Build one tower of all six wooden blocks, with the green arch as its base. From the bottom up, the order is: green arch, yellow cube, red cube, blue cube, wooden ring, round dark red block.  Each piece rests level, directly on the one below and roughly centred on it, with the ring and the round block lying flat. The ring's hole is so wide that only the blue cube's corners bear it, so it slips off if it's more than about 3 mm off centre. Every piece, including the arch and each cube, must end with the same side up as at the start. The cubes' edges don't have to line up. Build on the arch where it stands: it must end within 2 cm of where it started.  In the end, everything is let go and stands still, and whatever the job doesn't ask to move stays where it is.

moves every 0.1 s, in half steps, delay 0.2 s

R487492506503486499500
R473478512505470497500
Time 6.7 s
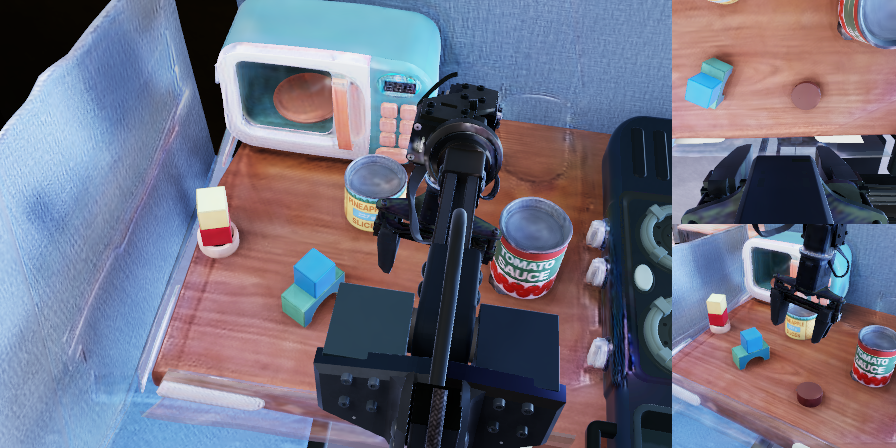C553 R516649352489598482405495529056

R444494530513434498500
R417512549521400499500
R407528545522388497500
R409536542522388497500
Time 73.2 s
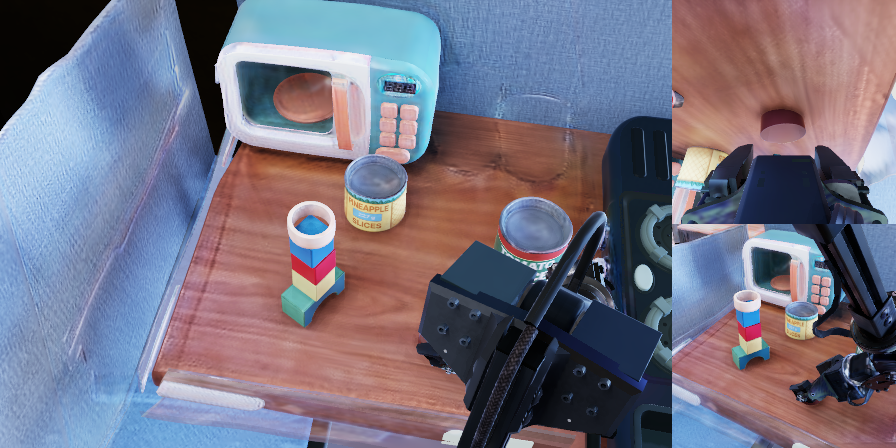C553 R527673352442576530540494592055

R499484504513424466500
R499486504513426466500
R500492506516428465500
R501498511519426462500
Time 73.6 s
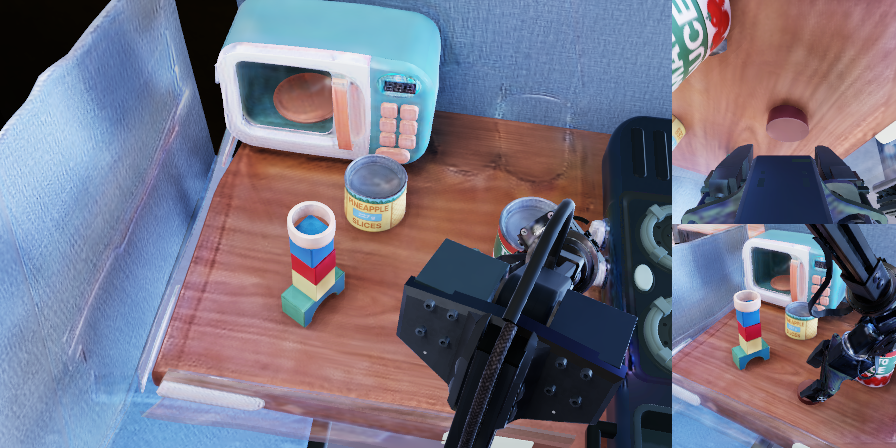C553 R526671353452588508484482597055

R497504503514426463500
R491510495511424466500
R492508498511424468500
R494504504513426466500
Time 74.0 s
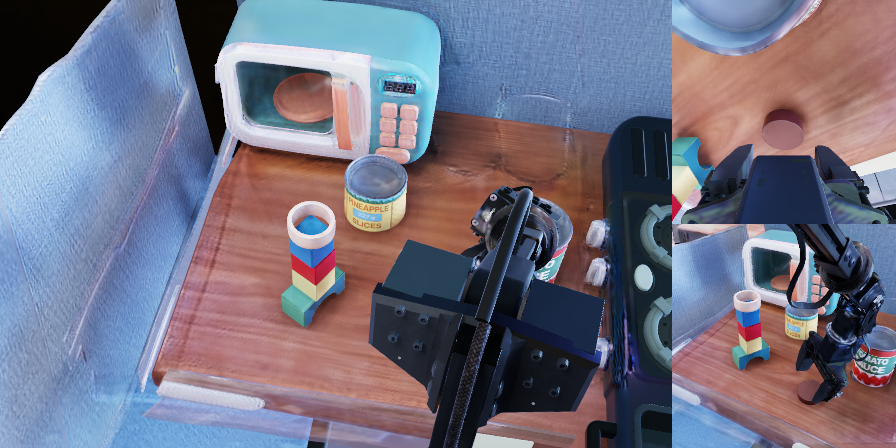C553 R525671352474597496432485572055

R496506505513444475500
R494504504510462482500
R497500501505480491500
R497496503501492496500
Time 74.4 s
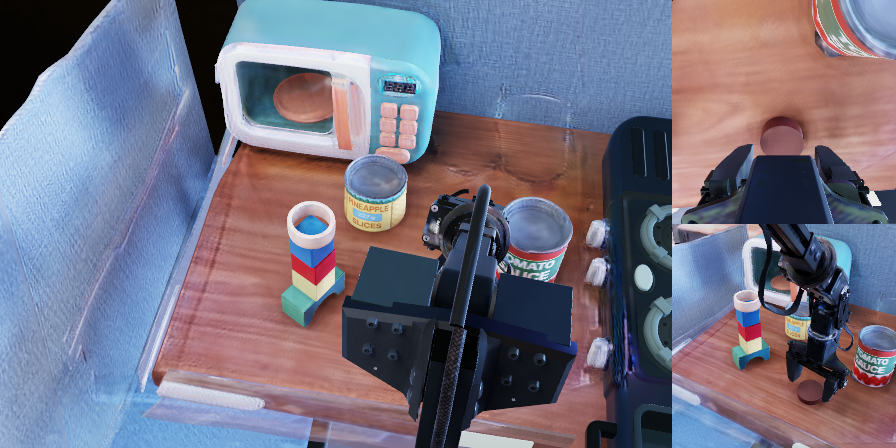C553 R523674351497600497406498534055

R499494504
R499494504
R499494504
R499494504
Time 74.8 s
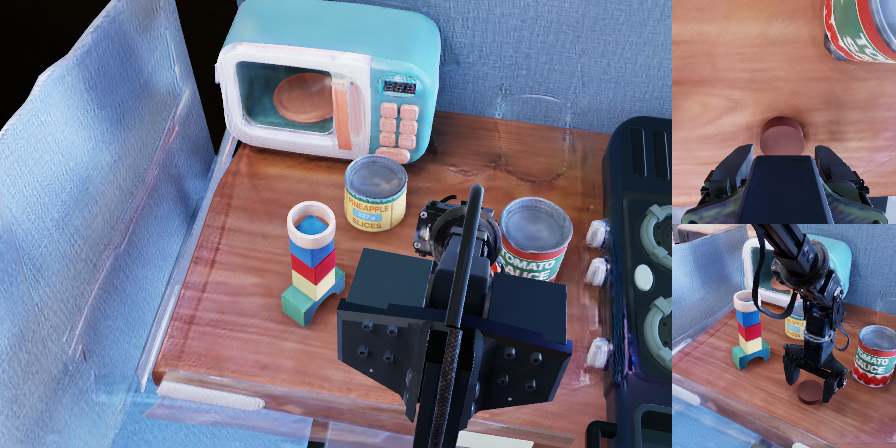C553 R523674351499600497404500529055

R501496504
R499496502
hold
hold
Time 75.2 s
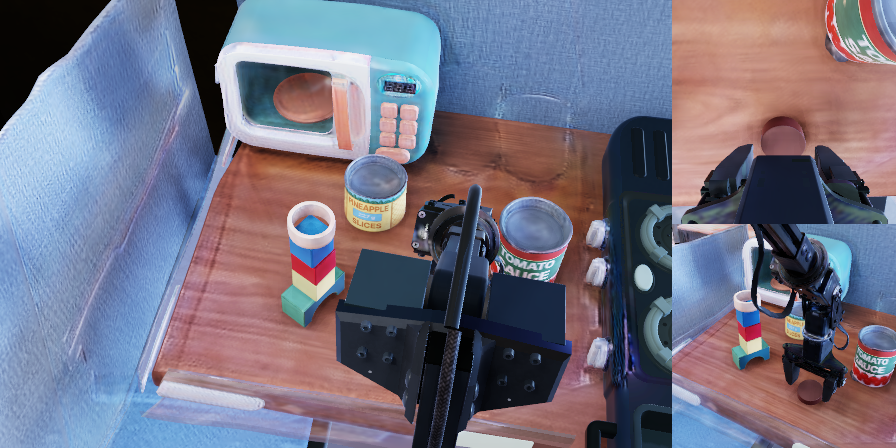C553 R523674351500600497404500528055

hold
hold
R499520497
R501538496496500501500
R497538497497502503500
